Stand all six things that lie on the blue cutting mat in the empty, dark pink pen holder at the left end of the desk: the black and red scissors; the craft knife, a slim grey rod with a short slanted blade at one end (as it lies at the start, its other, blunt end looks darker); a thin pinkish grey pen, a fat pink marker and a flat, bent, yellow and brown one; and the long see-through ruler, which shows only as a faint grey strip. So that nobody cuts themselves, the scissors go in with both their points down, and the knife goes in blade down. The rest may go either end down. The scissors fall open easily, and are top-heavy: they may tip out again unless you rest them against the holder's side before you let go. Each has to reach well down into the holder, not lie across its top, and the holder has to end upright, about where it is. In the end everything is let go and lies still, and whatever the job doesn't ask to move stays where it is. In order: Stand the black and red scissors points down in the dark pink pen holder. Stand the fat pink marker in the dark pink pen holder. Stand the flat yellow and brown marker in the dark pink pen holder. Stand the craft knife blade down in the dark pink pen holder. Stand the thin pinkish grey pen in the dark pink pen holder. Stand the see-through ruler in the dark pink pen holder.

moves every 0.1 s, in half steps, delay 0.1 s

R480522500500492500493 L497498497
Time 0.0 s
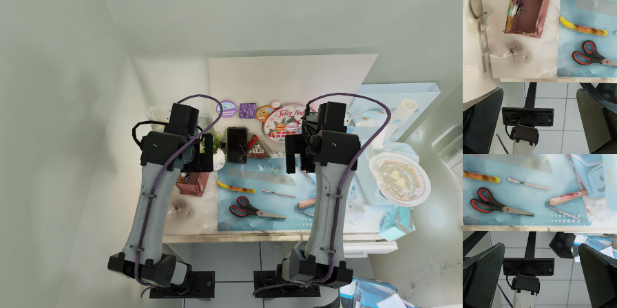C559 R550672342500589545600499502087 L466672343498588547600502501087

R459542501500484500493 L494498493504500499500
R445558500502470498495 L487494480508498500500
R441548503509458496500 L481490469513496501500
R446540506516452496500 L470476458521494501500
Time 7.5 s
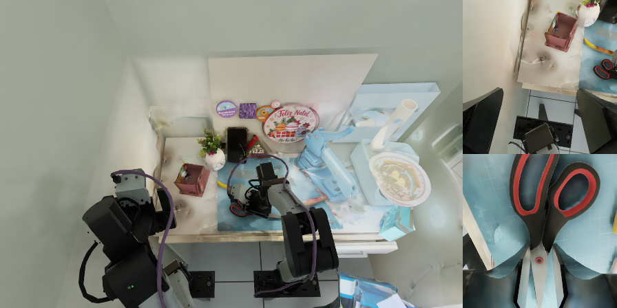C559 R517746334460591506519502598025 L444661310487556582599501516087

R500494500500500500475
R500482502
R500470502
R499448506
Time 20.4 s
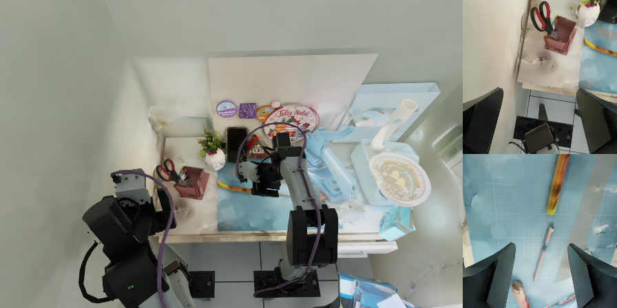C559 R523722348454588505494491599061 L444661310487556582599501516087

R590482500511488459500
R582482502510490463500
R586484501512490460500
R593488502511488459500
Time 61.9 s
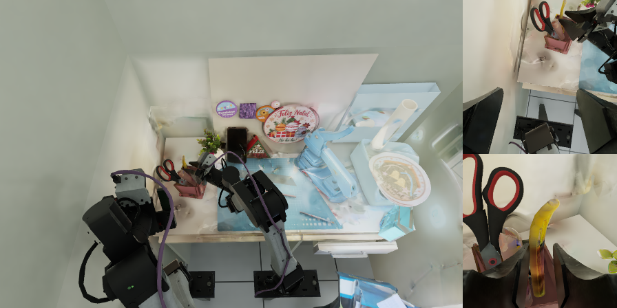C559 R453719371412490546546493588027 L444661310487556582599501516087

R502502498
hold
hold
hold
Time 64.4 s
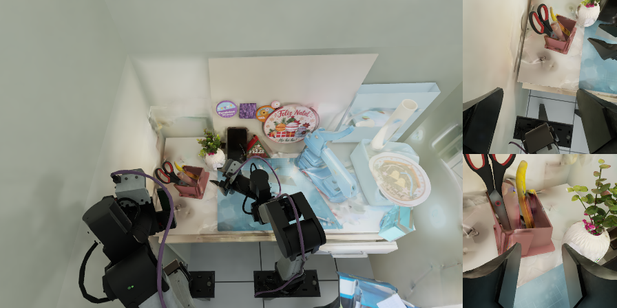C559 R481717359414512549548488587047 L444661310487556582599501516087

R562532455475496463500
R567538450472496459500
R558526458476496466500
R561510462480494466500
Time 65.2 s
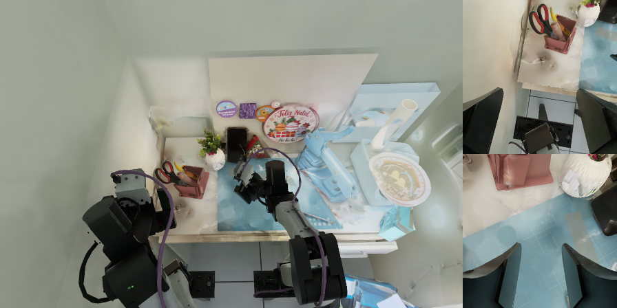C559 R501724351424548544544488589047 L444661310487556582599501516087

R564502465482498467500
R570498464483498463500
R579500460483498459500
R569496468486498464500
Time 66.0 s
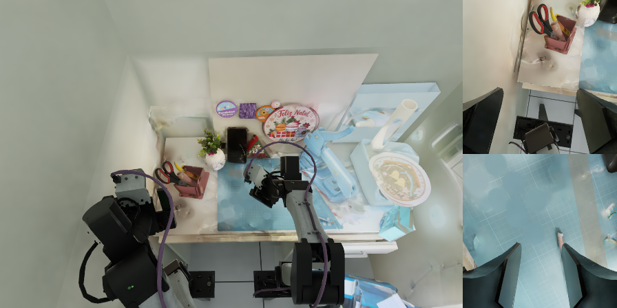C559 R522726346446576536541486590047 L444661310487556582599501516087

R583512459474498459500
R572506465478500464500
R578504466477500462500
R584504465476500458500
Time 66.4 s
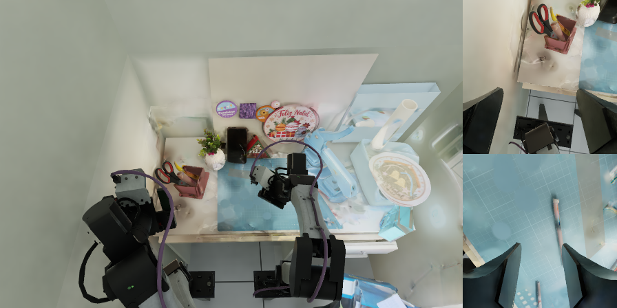C559 R533729344459586531539486591047 L444661310487556582599501516087

R573500469478500464500
R579502468477500462500
R585502467474498459500
R575500469478500464500
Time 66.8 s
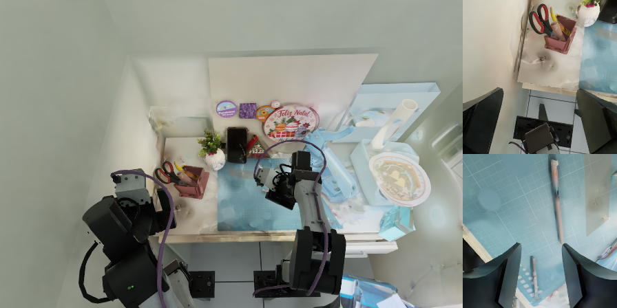C559 R544731342474594524537486592047 L444661310487556582599501516087

R581502469477500462500
R581502469477500462500
R572500474478500466500
R559506472481500471500
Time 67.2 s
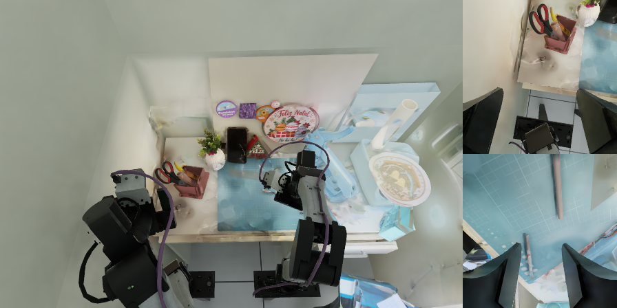C559 R554734341490598517536488592047 L444661310487556582599501516087

R550508474485498477500
R544512476487498480500
R538516477488500482500
R526512478489500486500
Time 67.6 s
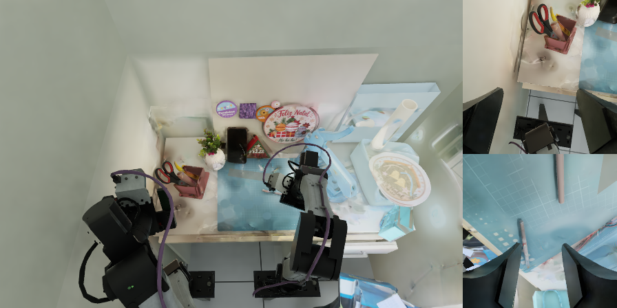C559 R560736340497599514535488593047 L444661310487556582599501516087

R517512476490500490500
R513512475492500492500
R510516471490500494500
R508516472490500494500
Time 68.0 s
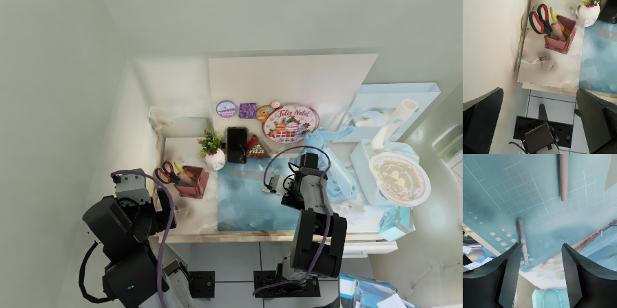C559 R561739339499599513534488593047 L444661310487556582599501516087

R507514476492500494500
R507512476492500494500
R507508478492500494500
R508502482492500494500
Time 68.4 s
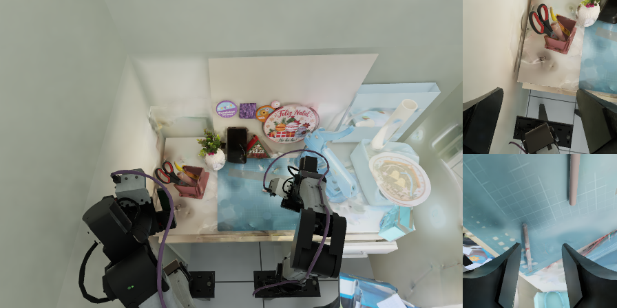C559 R561741338500599513534488593047 L444661310487556582599501516087

R506500482493500495500
R506500480491500496500
R505500478491500496500
R505500478491500496500
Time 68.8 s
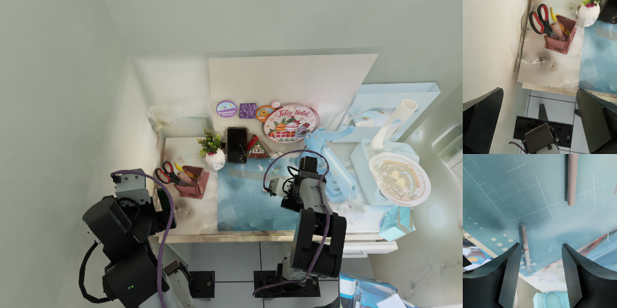C559 R561741338500599513534487593047 L444661310487556582599501516087

R503500479491502496500
R501500479491502498500
R500498482492500500500
R498500484494500499500
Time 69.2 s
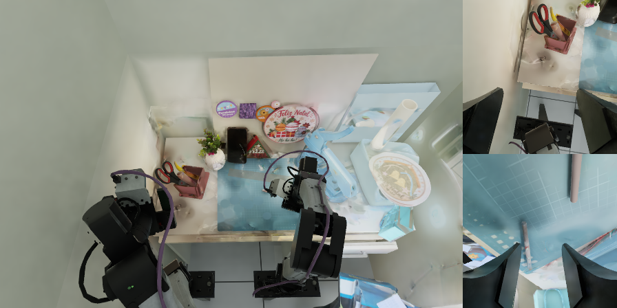C559 R562741337502599511534489593047 L444661310487556582599501516087

R498498490
R499498496
hold
hold
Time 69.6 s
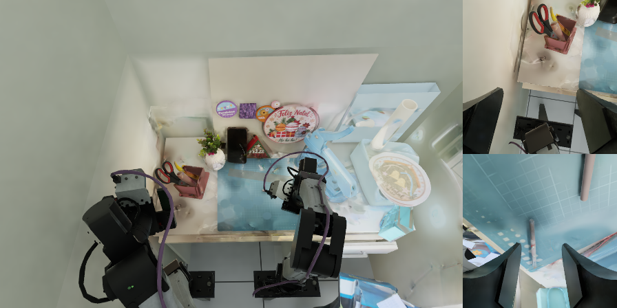C559 R562741335502600509534491594047 L444661310487556582599501516087

hold
R498498502
R498498502
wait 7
R501498504
R500502502498500502484
R500508500497500503484
R500512498495500503490
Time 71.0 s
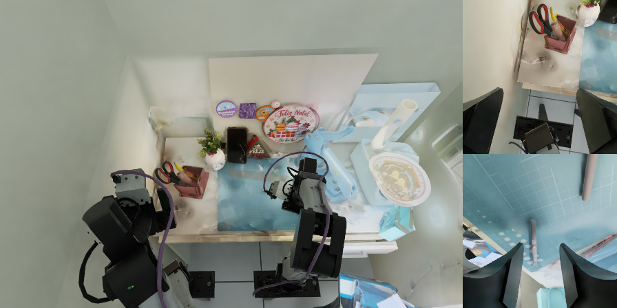C559 R562741335502600508534491594032 L444661310487556582599501516087

R497518497493500504500
R496524493491500504500
R496528491489500505500
R495530489487500505500
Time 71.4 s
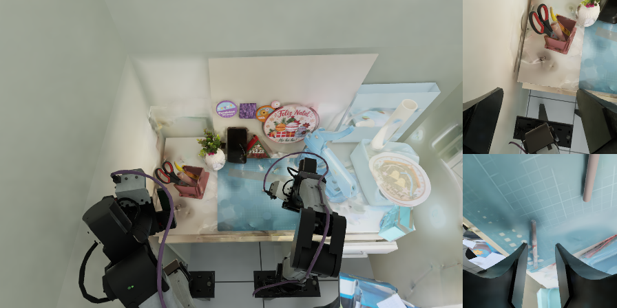C559 R562742335502600507534493594032 L444661310487556582599501516087

R495532489485500505500
R495532489485500505500
R495532489487500505500
R497528488487500505500
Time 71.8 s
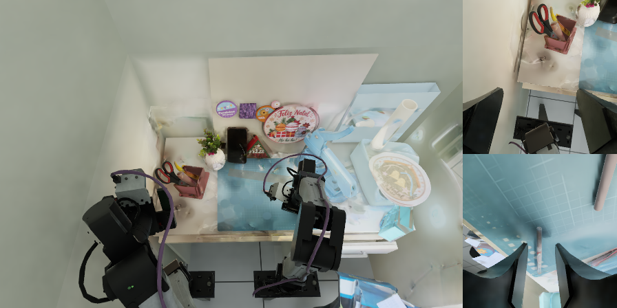C559 R562745333501600502534498594032 L444661310487556582599501516087

R497528488487500505500
R495530487487500505500
R495530487487500505500
R497530486487500505500
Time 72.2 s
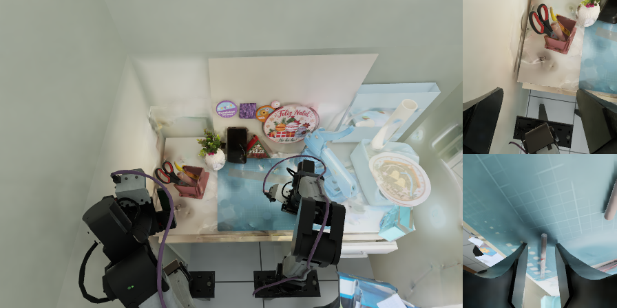C559 R561747332500600499534501594032 L444661310487556582599501516087

R496532484485500505500
R500500500500500500500
hold
R500500498
hold
R500500498500500500468
R500500500500500500468
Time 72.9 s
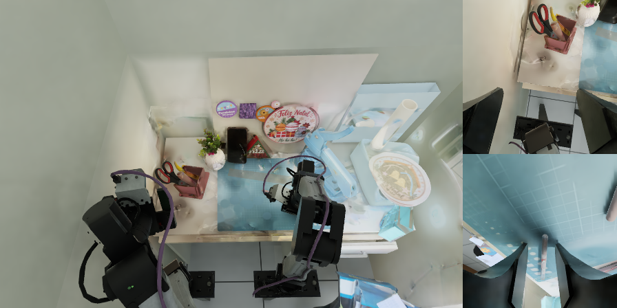C559 R561747332500600499534501594016 L444661310487556582599501516087

R500500500500500500484
R500500500498500500495
R500500500498500500495
R500500500498500500495
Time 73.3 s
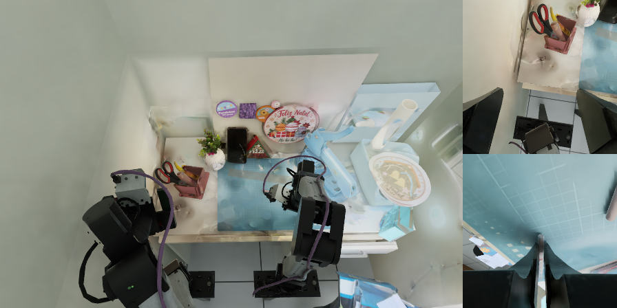C559 R561747332500600499534501594005 L444661310487556582599501516087

R500488500
R500476500
R500454500
R501434506
R502442510
R501462504
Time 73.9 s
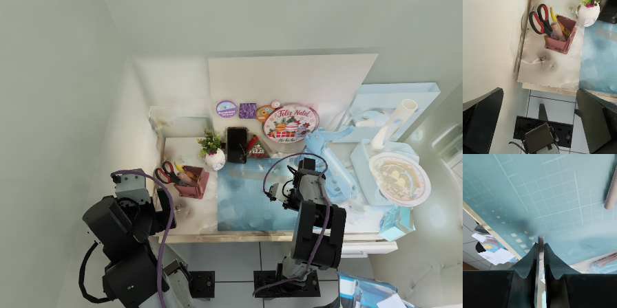C559 R561741332500600499534501594005 L444661310487556582599501516087

R499484496
R500488498
R501488504
R501488506
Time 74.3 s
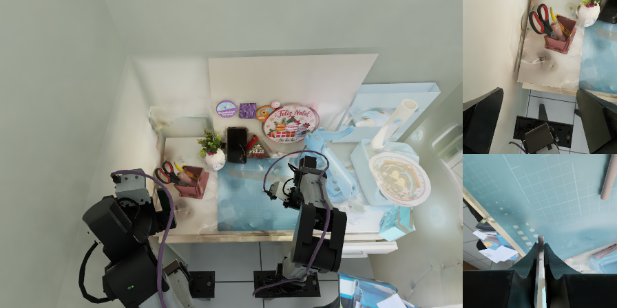C559 R561740331500600497534503594005 L444661310487556582599501516087

R502490508
R501494506
R500496502
hold
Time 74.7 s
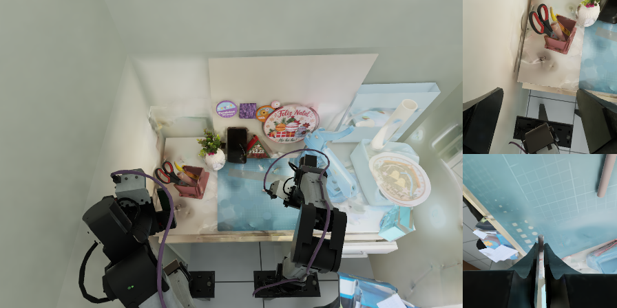C559 R561739332500600497534503594005 L444661310487556582599501516087

hold
hold
hold
R497488503507500511495
R493476504512498524495
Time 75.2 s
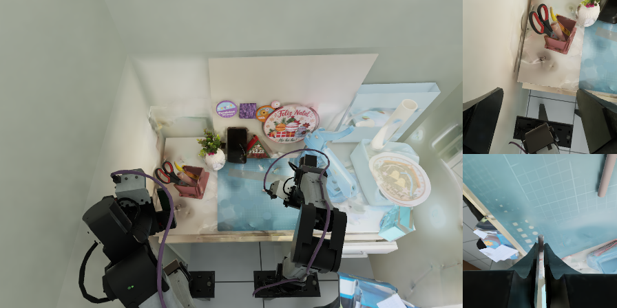C559 R561739332500600497534502594005 L444661310487556582599501516087

R481456506515498538495
R465446510517496549495
R439432512519492557495
R420424510518492562495
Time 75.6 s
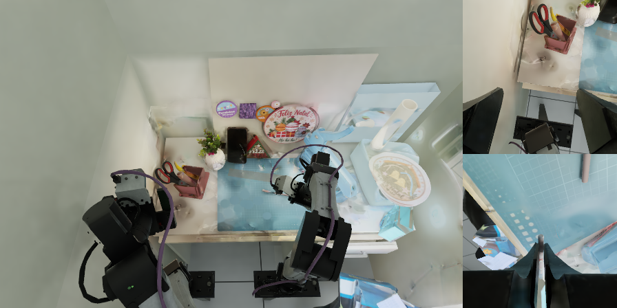C559 R561730334485599507535499594005 L444661310487556582599501516087

R400416512518492564495
R389410515517492566495
R375410518517494566495
R363408521517494568495
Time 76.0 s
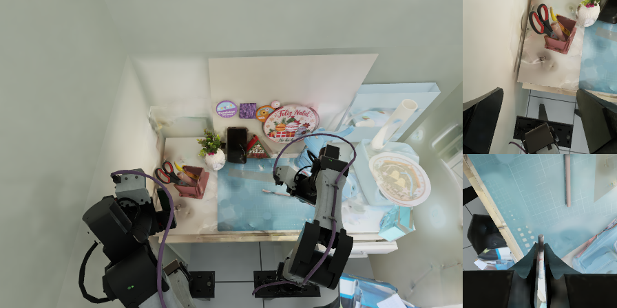C559 R550716337461591516533498594005 L444661310487556582599501516087

R352408525517494566495
R348404528515496566495
R349404532515500566495
R352404533513502567495
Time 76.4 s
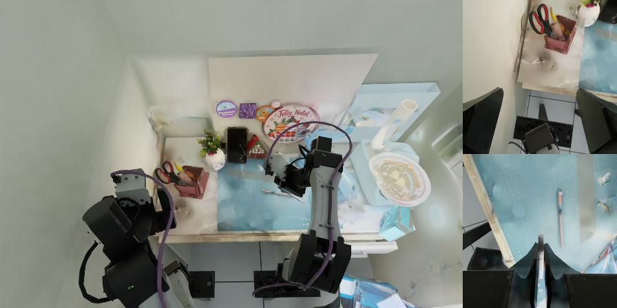C559 R531703341439577521529497596005 L444661310487556582599501516087

R367416536514502562495
R381424545517502558495
R393434551518502553495
R421452540516500542495
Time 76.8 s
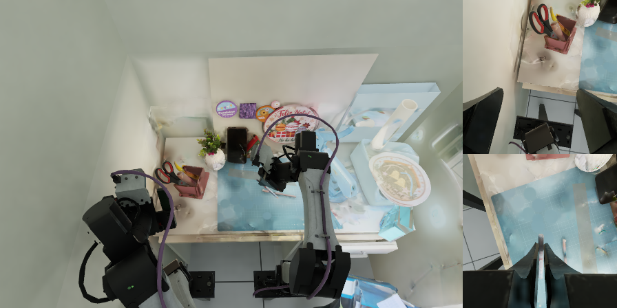C559 R514693344424560525531499595005 L444661310487556582599501516087

R421464538514498542495
R414472538514498544495
R402472538517496547495
R395468544521494549495
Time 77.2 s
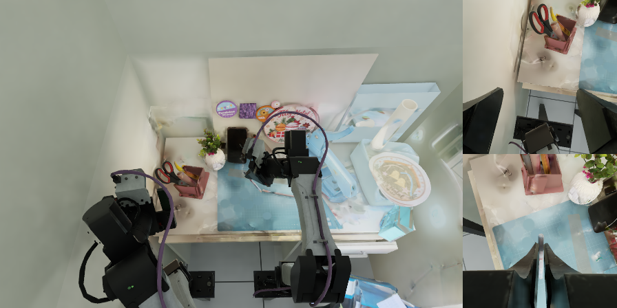C559 R503692347417548528532502595005 L444661310487556582599501516087

R396462550526494550495
R398462550526494550495
R400462549523494540495
R400460549522494532495
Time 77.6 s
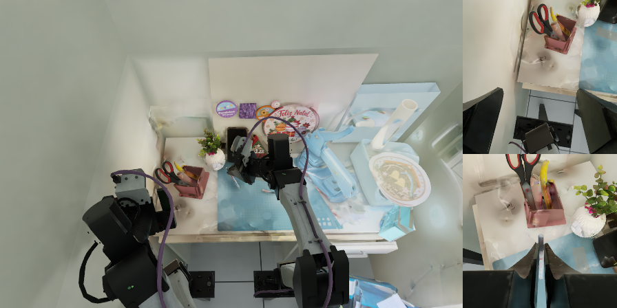C559 R489691352410531530533503595005 L444661310487556582599501516087

R404468548519496522495
R407486552514500515495
R410490555512502510495
R415484558512504510495
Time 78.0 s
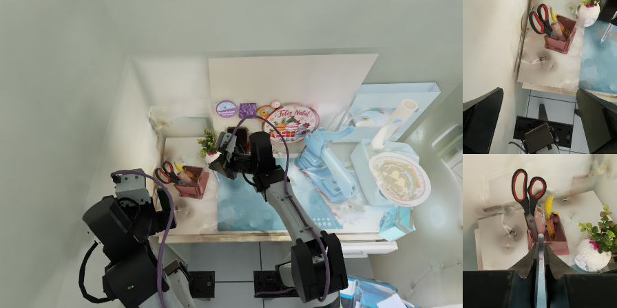C559 R474690355407525527529503596005 L444661310487556582599501516087

R415476560514504509495
R413476559516506509495
R429480551514504509495
R433484548512504508495
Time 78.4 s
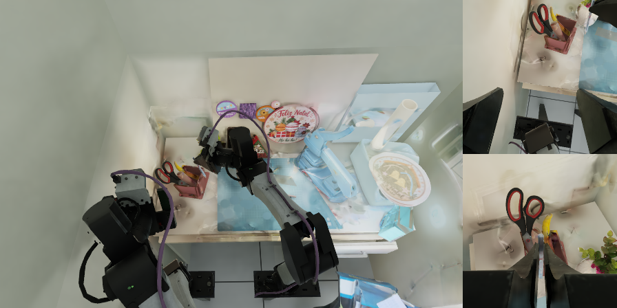C559 R462689361407524527529502596005 L444661310487556582599501516087

R433484550512504508495
R431482548514504507495
R434488542512502508495
R448490534512502508495
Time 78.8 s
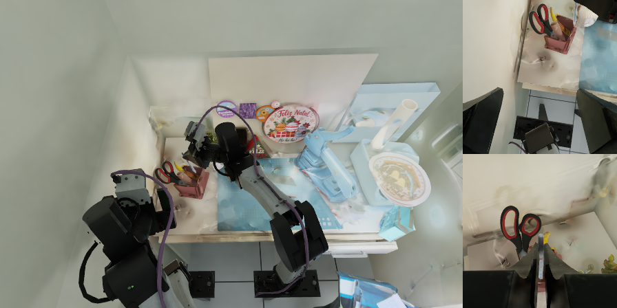C559 R454689365407524528529501596005 L444661310487556582599501516087

R460490532510502510495
R469488527510502510495
R475488524512500510495
R478494521512500510495
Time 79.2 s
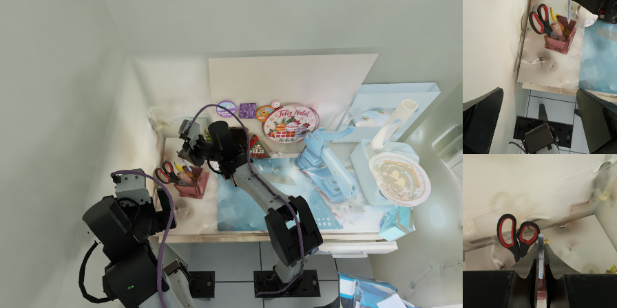C559 R452689366408525529530502595005 L444661310487556582599501516087

R478500519512500510495
R482524518512500510495
R485550516510498508495
R492578510508498506495
